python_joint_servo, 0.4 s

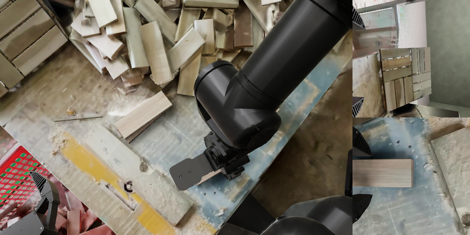R joints 45 -150 -47 -141 -127 49 -19, 225 -133 42, 0 0 -100, 97 -24 0, 60. L joints 2 8 9 -158 16 76 -4, 473 221 175, 95 -17 -25, -17 -99 0, 94. Camera 221 12 825, 18 -17 -97, -69 -73 0
right.servo_j([0.777, -2.626, -0.815, -2.459, -2.218, 0.850, -0.338])
right.gripper.move(0.060)
left.servo_j([0.031, 0.147, 0.159, -2.752, 0.284, 1.326, -0.062])
left.gripper.move(0.094)

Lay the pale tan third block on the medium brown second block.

right.servo_j([0.757, -2.628, -0.836, -2.422, -2.215, 0.882, -0.293])
